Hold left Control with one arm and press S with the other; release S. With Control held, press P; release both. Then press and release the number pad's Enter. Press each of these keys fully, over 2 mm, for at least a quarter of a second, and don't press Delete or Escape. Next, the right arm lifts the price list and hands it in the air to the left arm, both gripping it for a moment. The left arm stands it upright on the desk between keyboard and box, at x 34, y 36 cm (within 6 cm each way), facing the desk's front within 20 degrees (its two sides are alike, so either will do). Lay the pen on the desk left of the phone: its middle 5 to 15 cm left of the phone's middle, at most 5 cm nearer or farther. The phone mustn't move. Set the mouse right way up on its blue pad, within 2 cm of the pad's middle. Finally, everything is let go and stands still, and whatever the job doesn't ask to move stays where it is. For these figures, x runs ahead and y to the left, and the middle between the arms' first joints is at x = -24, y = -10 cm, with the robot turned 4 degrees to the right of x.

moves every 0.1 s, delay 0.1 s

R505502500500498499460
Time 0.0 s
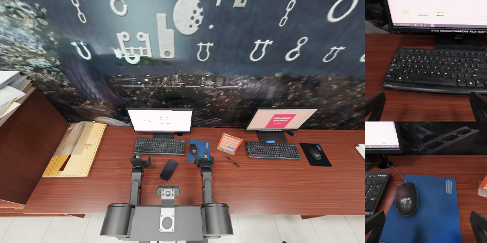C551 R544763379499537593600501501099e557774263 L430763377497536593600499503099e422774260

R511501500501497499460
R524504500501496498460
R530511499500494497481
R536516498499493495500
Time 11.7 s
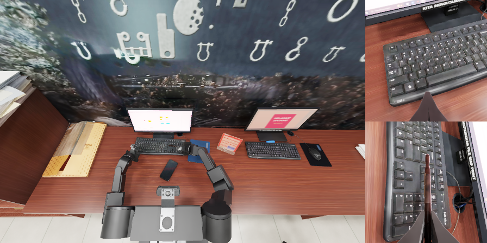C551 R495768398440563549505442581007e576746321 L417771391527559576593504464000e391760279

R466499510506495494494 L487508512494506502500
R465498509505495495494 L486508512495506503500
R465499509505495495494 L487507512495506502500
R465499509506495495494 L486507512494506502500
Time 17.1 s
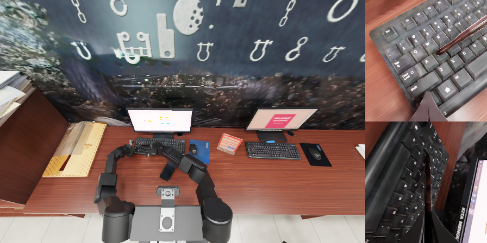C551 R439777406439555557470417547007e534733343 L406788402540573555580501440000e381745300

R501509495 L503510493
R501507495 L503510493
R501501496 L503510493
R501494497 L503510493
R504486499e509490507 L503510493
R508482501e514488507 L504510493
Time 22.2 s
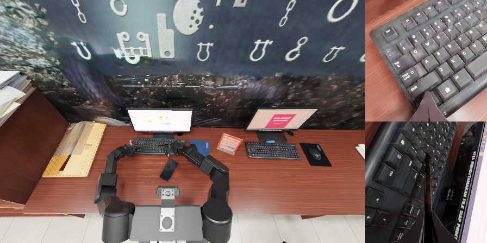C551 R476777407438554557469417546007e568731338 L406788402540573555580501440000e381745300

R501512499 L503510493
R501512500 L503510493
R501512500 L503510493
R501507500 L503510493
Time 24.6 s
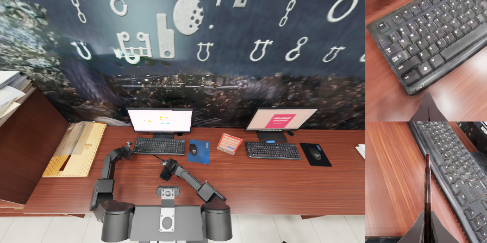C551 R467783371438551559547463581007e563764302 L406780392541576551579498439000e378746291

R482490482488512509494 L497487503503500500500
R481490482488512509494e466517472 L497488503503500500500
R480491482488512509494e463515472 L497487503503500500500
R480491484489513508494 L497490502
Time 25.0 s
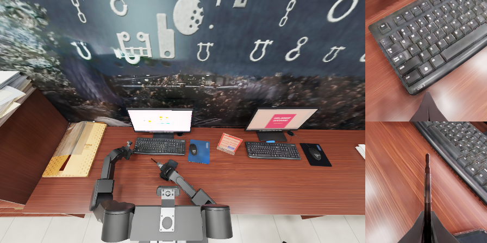C551 R460784361444559558562485577007e552770292 L406778392540575552580499439000e378746291

R484492488491512506494 L499493502
R490490494495508505494 L500496502
R494494498497506504494 L500497501
R497497501497506503494e495500501 L500498501
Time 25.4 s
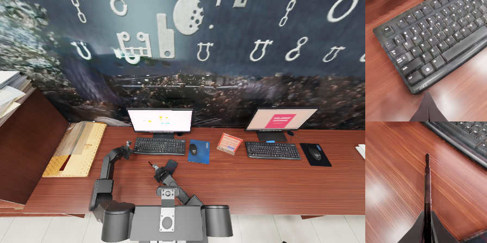C551 R455785356448563558571495570007e542773284 L405777392540575552579499439000e377746291

R496499499497505503494e497499503
R495500499
R499503503
R501505505
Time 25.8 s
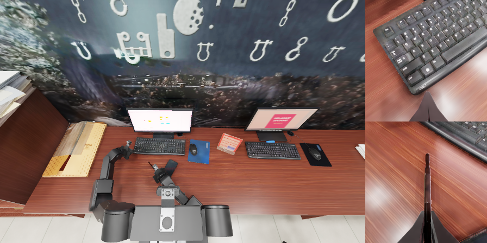C551 R454786355449563558574498567007e541773284 L405777392540575552579500439000e377746291

R501505504499501501494
R501505503e505498508
R502506504e506498509
R503504504
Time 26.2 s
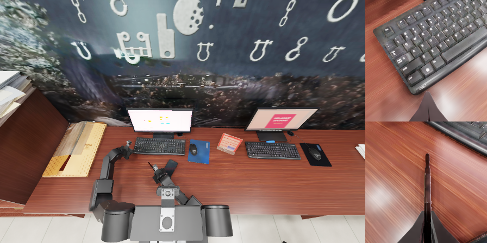C551 R452789353448564557574501567007e541773284 L405777392540575552579500439000e377746291

R506500508
R505499508
R505499508
R505499508
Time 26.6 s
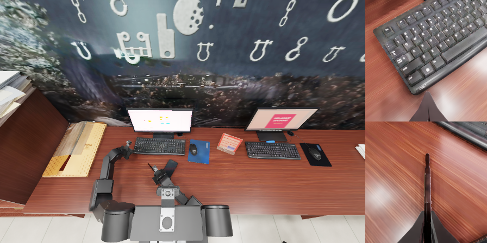C551 R453789353448564557574500567007e542773284 L405777392540575552579500439000e377746291

R505499506
R503499503
R501499502
R501499502
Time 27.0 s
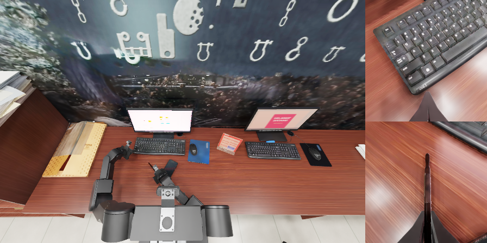C551 R453789355449564558575500567007e542773285 L405777392540575552579500439000e377746291

R501499502
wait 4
R500499500500500500524
R500499500500500500524
R500499500500500500518
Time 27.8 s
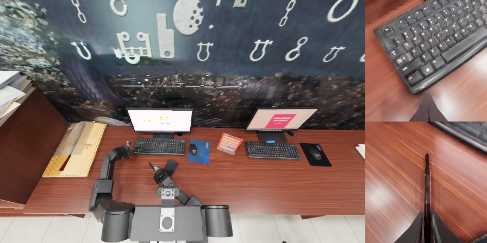C551 R454789355449564558575500567020e543773286 L405777392540575552579500439000e377746291

hold
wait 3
R499498500
R499496500
R500490501
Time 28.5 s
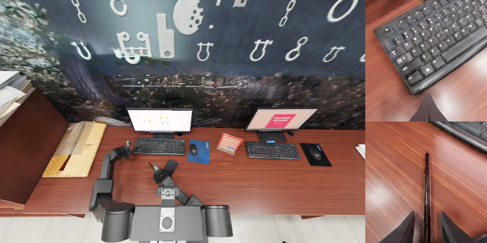C551 R454789355449564557575500567029e543773286 L405777392540575552579500439000e377746291

R500485501
R504479505501501502500
R508478507501501503500e509497512
R516483512501502503500e516496513
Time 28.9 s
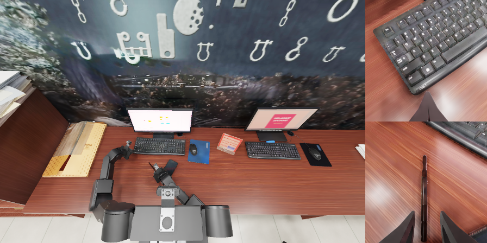C551 R455786356450565557575501566029e543773287 L405777392540575552579500439000e377746291

R524488516501501501500
R526494516499502502500
R529495520500504502500
R530496521499505501500
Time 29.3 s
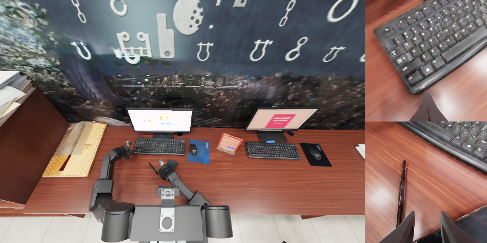C551 R466783363450565557578505563029e551771291 L405777392540575552579500439000e377746291

R529496520498505501500
R528495521498506502500
R528495522498507501500
R528497522497508500500
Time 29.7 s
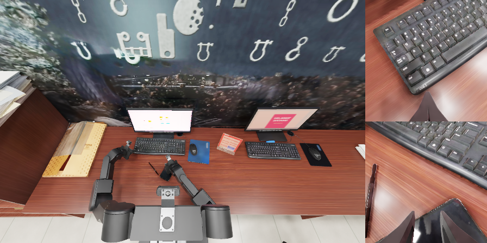C551 R477782371454566559583508556029e556769293 L405777392540575552579500439000e377746291

R527498522497509500500
R528499523497510499500
R528503522496511498500
R527502524495513497500
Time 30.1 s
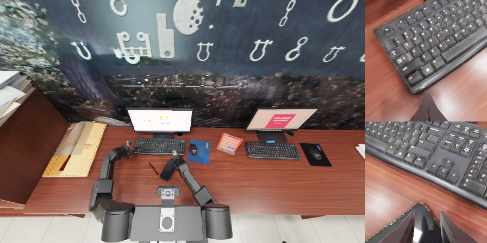C551 R486780379461568562589510545029e557768296 L405777392540575552579500439000e377746291

R526501524495515497500
R522499524497516497500
R518498522497516497500
R515500520496516496500
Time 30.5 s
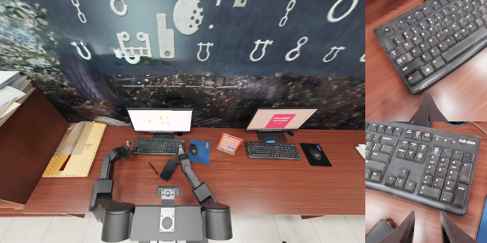C551 R498780389479573565597508523029e555767300 L405777392540575552579500439000e377746291

R513499519497515496500
R505500512498509498500
R503504509498508498500
R506506508498510497500
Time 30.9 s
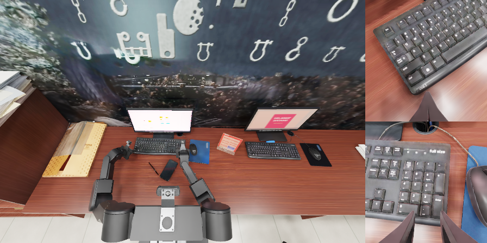C551 R505778396496576565600503502029e549765306 L405777392540575552579500439000e377746291

R503506508498508498500
R500506506499505499500
R501509504499504499500
R500510502498504499500
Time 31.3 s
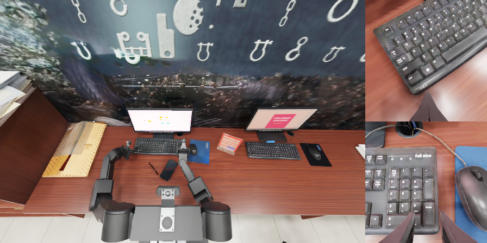C551 R507780399504576565600501493029e547765308 L405777392540575552579500439000e377746291

R498507501498502499500e500497506
R496506501e503497506
R496507501
R500510499
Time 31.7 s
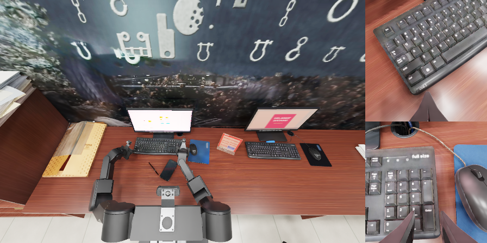C551 R507781400505576565600501491029e546764309 L405777392540575552579500439000e377746291

R500509497
R500507497
R500507497
R500506497
R500506497
R499504498
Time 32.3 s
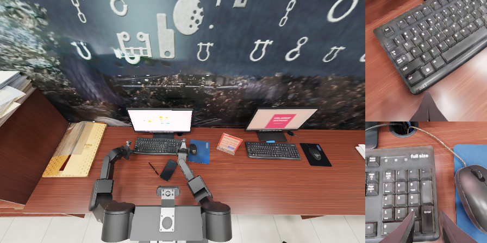C551 R507782400506576564600500491029e546764309 L405777392540575552579500439000e377746291

R499503499
hold
hold
hold
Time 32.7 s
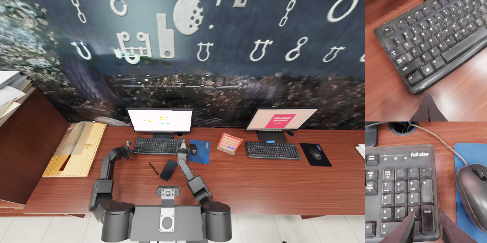C551 R507782400506577564600500491029e546764309 L405777392540575552579500439000e377746291

hold
R500500500500501500471
R500500500500501500471
R499500500500500500485
hold
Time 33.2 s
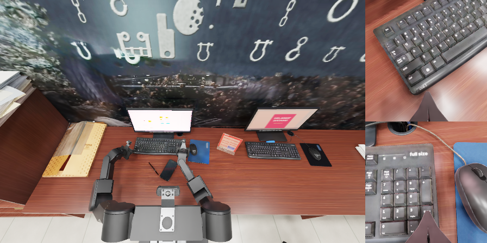C551 R507783400506577564600500490000e546764309 L405777392540575552579500439000e377746291

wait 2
R500500500
R500501500
R500505499
R501508498
R501514496
